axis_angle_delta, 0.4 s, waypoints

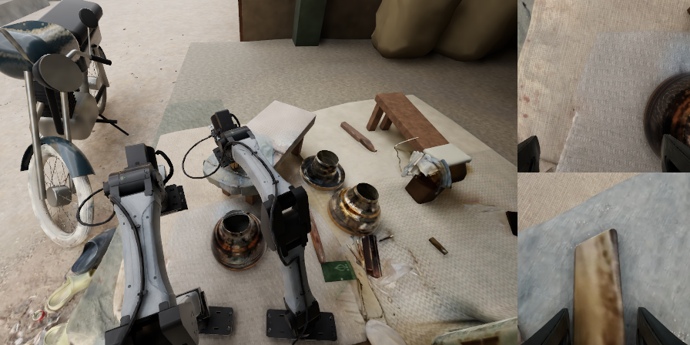R 470 99 236, 59 18 -79, 50 -85 18, 44. L 220 247 266, 37 19 -91, 40 -91 -3, 79. Camera -120 -28 802, 67 3 -74, 5 -100 1

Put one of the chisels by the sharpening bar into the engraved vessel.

right position: -0.8 -0.5 3.7; rotation: 0.86 -0.28 -0.43 1.4; gripper: 4.4
left rotation: 0.27 0.41 -0.87 0.1; gripper: 8.0
